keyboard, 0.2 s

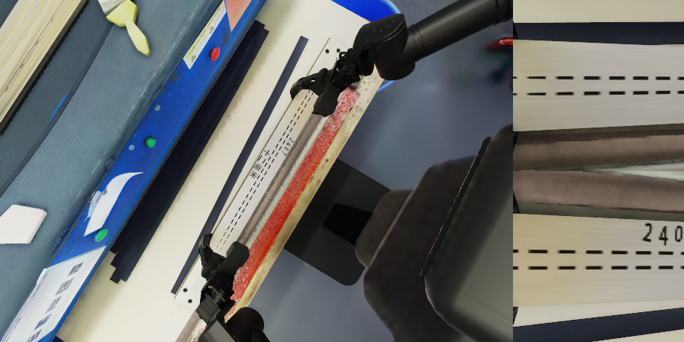R 152 846 264, -37 92 -14, -83 -26 50, 78. L -114 837 -187, -5 92 38, 83 25 -49, 78. Camera 861, 0 100 5, 100 0 0

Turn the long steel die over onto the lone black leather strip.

R> d1 r6 k2 l3 x41 L> a1 r3 k2 l3 x41
